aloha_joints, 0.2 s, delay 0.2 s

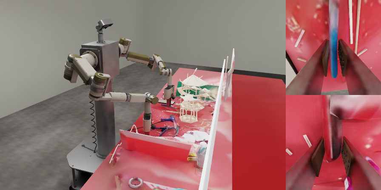R joints -20 55 -84 75 77 36, 458 -263 13, 0 1 -100, 27 -96 -1, 26. L joints 20 53 -96 -73 80 -51, 468 278 39, -1 0 -100, -17 -99 0, 14. Camera 938 -1679 866, -32 88 -34, 94 34 0
[0.341, 0.929, -1.681, -1.279, 1.401, -0.898, 0.17, -0.356, 0.960, -1.471, 1.300, 1.341, 0.622, 0.31]

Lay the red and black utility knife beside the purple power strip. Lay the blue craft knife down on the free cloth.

[0.293, 1.114, -1.719, -1.293, 1.476, -0.553, 0.00, -0.325, 0.963, -1.500, 1.319, 1.369, 0.642, 0.00]
